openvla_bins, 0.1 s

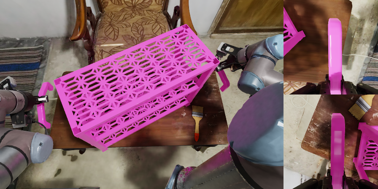R 364 -135 822, -20 4 98, -88 43 -20, 19. L -437 24 735, -7 0 100, -99 12 -7, 19. Camera 943, 0 -42 -91

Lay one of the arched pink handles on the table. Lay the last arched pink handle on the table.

128 130 132 128 128 128 1 128 130 132 128 129 129 1
